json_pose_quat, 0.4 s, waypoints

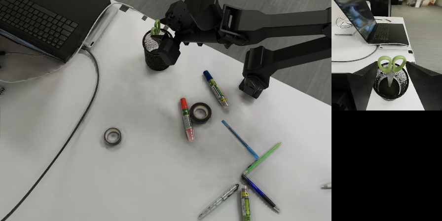R 78 -281 160, 15 -87 -47, -99 -17 1, 48. Camera 528 55 925, -32 -22 -92, -57 82 0
{"arm": {"position": [0.078, -0.281, 0.160], "rotation": [0.333, 0.658, -0.552, 0.391], "gripper": 0.048}}

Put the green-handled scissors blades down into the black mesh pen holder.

{"arm": {"position": [0.078, -0.280, 0.123], "rotation": [0.336, 0.656, -0.552, 0.391], "gripper": 0.005}}
